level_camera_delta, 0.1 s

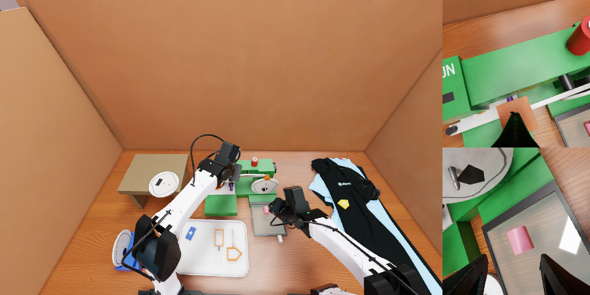R 209 749 355, -23 81 54, 78 49 -39, 45. L 24 613 468, 22 77 60, 94 -1 -34, 0. Camera 863, -2 71 70, 100 3 0

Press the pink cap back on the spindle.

R504506491516494475501 L500500500500500500500
